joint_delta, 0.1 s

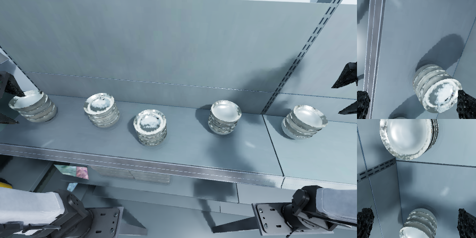R joints -26 76 93 -86 -5 75, 240 -409 277, 34 -6 -94, -92 17 -34, 80. L joints 40 82 89 -79 12 -57, 245 474 241, 35 3 -94, 93 9 35, 80. Camera -35 44 527, 64 -3 -77, -3 -100 2

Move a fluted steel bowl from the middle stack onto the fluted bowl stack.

done
